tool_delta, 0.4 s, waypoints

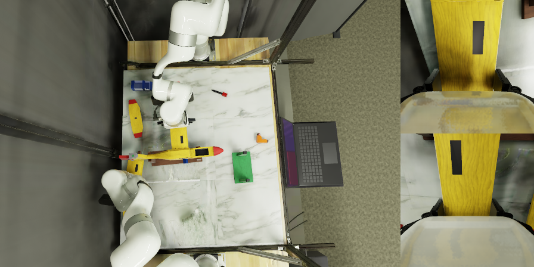R -100 1165 249, 1 100 6, -100 1 -10, 76. L -319 1252 -7, 1 100 -1, 99 -1 -12, 76. Camera 1284, 0 98 17, 100 0 0

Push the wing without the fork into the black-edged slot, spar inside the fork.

R500500500500500500459 L381517459500500500459
